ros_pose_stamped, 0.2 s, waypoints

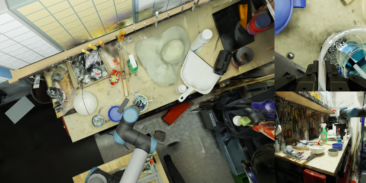R 411 -266 94, 6 -9 -99, 58 -81 10, 8. Camera 411 -288 1550, 7 -2 -100, -38 -93 0
pose: {position: {x: 0.4111, y: -0.2664, z: 0.0939}, orientation: {x: 0.951, y: 0.304, z: 0.014, w: 0.049}}
gripper: {position: 0.0081}

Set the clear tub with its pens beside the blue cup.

pose: {position: {x: 0.4068, y: -0.2660, z: 0.0784}, orientation: {x: 0.954, y: 0.298, z: 0.013, w: 0.043}}
gripper: {position: 0.0002}
